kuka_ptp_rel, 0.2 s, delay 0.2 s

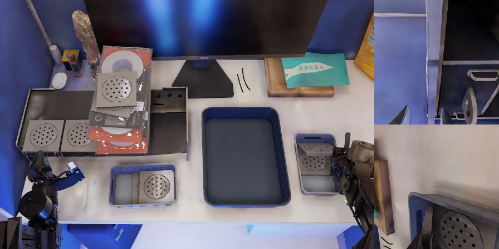R joints -25 90 47 1 -2 79, 388 -465 88, 67 -26 -69, -70 9 -71, 9. L joints 7 109 31 78 -6 91, 456 353 120, 98 18 -4, -4 -1 -100, 29. Camera -7 3 1005, 51 -5 -86, -11 -99 0

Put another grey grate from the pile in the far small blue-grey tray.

R: PTP_REL {A1 0.09, A2 -0.04, A3 -0.02, A4 -0.11, A5 0.16, A6 -0.37}
R: GRIP(24.1)
L: PTP_REL {A1 0.09, A2 0.37, A3 0.99, A4 -0.62, A5 0.10, A6 0.00}
L: GRIP(29.7)
